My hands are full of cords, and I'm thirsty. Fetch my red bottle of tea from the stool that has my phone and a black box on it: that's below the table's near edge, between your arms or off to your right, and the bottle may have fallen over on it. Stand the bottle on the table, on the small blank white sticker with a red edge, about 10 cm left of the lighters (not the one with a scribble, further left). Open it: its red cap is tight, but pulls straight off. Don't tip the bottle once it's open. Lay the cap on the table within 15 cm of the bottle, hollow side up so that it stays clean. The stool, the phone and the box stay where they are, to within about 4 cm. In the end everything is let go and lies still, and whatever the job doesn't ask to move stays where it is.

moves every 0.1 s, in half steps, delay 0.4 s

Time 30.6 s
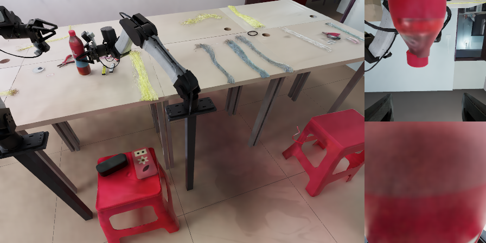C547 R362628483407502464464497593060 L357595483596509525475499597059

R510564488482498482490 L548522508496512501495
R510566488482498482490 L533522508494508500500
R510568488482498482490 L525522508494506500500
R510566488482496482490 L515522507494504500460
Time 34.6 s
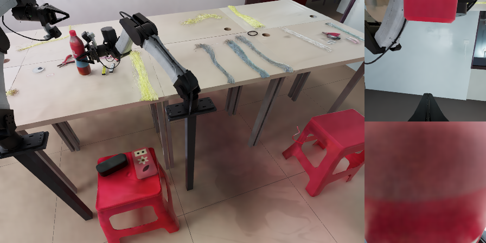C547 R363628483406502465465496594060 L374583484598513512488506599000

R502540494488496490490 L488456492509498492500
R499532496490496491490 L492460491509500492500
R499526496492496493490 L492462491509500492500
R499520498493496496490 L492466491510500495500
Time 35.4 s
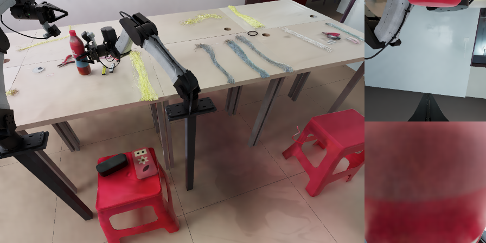C547 R362628483406502465465497594060 L373579484599510512487505599000

R496506499
R497506497 L500506500
R497506497 L501508502
R498506499 L501510502
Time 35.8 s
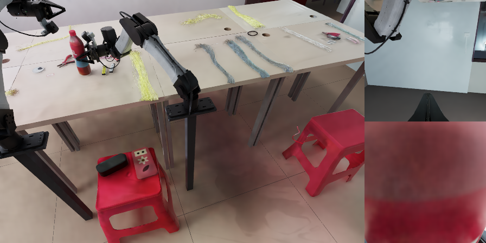C547 R362628483406502465465497594060 L373576483599509512487502599000

R498506499 L501510504
R498506499 L501510504
R497506497 L501508502
R499506498 L501508502
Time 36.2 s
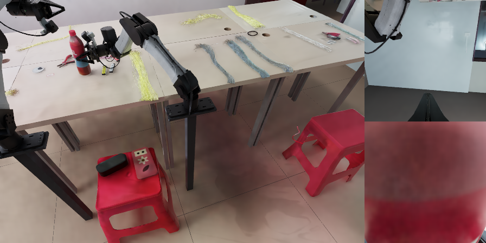C547 R362628483406502465465497594060 L373575483599509512487502599000

R499506498 L501510502
R500506500 L499508502
R499506502 L499506502
R499506502
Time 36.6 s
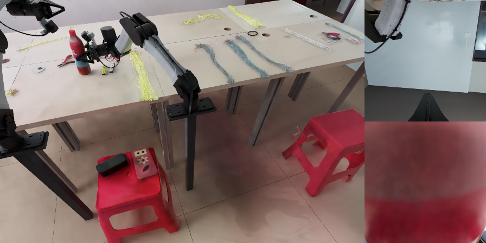C547 R362628483407502464464498593060 L373576483599509512487502599000

R499504502
R500504500
R500504500
R500504500 L501510502500500500514
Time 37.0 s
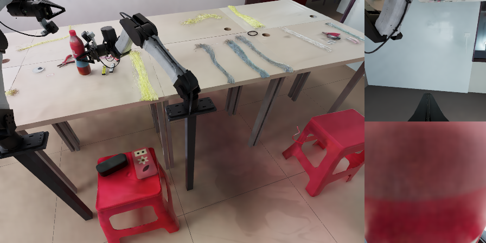C547 R363628483407502463463497593060 L373576483599509512487502599000

R500504500 L501520504500500500507
R500504500 L500540506500500500517
R500504500 L500552506500500500511
R500504500 L500558506504502501526
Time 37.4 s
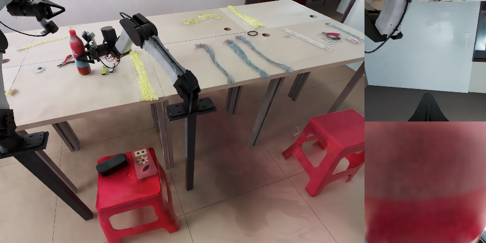C547 R363628483407502463463498593060 L373576483599509512487502599003

R500504500 L503552505508502500518
R500504500 L501550504510502501522
R500504500 L501560504506502500513
R500504500 L501550504506500500507
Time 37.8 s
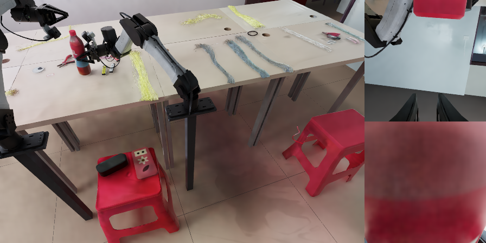C547 R363628483407502463463497593060 L373584484599509512488508599028

R500504500 L501546504
L501540504
R500504500 L501522502506500500500
R500504500 L502508501508500500500
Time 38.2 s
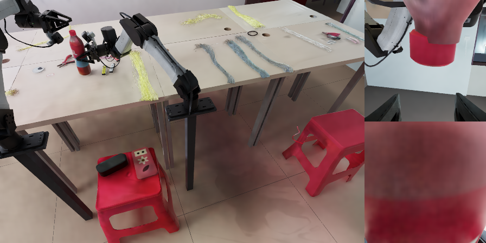C547 R363628483407502463463497593060 L373590484599509511488505599049

R500504500 L501504498506500500500
L501506496
R499504502 L501506496
R499504502 L502500494
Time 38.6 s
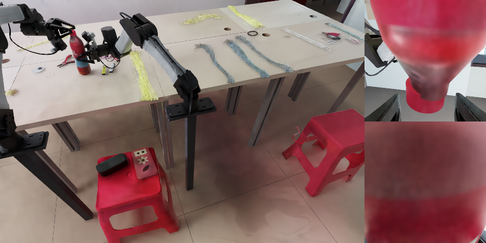C547 R363628483407501463463497593060 L373598485599509512488504599049

R499504502 L499496496
L500494494
L502492494
R499504502 L502492494
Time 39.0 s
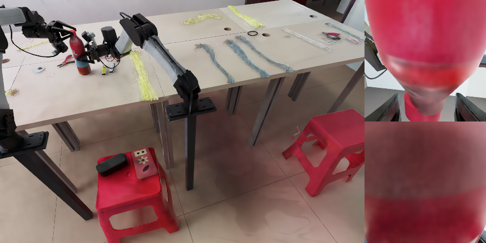C547 R363628483407501463463497593060 L373601485599509512488505599049

L502492494
L500490494
L502490494
L502488494
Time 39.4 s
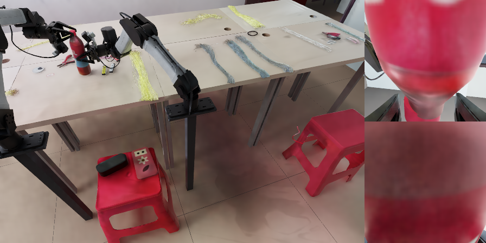C547 R363628483407501463463497593060 L373601486599509512488504599049

L502488494
L499490498
L500496500
hold
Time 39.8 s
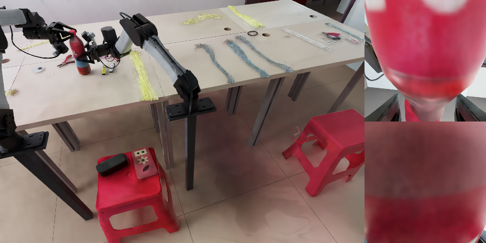C547 R363628483407501463463497593060 L373601485599509512488504599049

hold
hold
hold
L502500501
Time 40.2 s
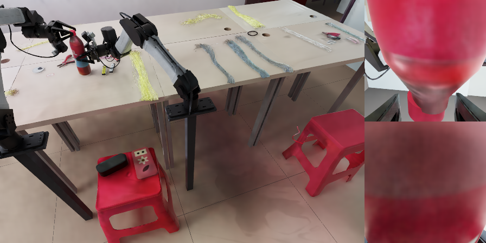C547 R362628483407501463463497593060 L373600485599509512488503599049

L506500502500502500500
L504500501500502500460
L504500501500502500460
L504502501500502500469
L503504503501502498473
L503504503499502498473
L503504503501502498473
L503504503
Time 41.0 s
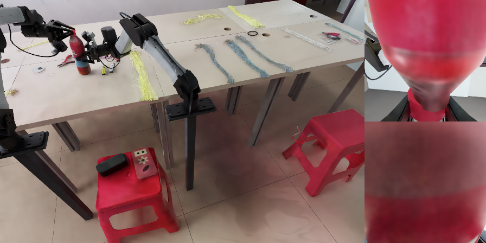C547 R362628483407501463463497593060 L373599485599510512488502599028

L504504501
L504504501
L504502501
L504502501
